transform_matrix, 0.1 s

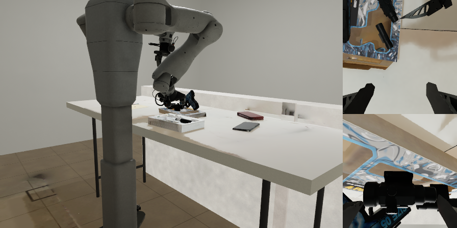R 409 57 66, 74 34 -57, -42 91 -1, 82. L 458 204 251, -22 -13 -97, -97 11 21, 57. Camera -651 -938 282, 71 69 -18, 70 -72 0
right matrix: -0.516 -0.423 0.745 0.409 -0.249 0.906 0.342 0.057 -0.820 -0.009 -0.573 0.066; gripper: 0.082
left matrix: -0.076 -0.972 -0.221 0.458 -0.986 0.107 -0.131 0.204 0.151 0.208 -0.966 0.251; gripper: 0.057

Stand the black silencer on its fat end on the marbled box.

right matrix: -0.514 -0.429 0.743 0.383 -0.255 0.903 0.345 0.041 -0.819 -0.012 -0.574 0.087; gripper: 0.078
left matrix: -0.076 -0.972 -0.221 0.458 -0.986 0.106 -0.129 0.204 0.149 0.208 -0.967 0.251; gripper: 0.058
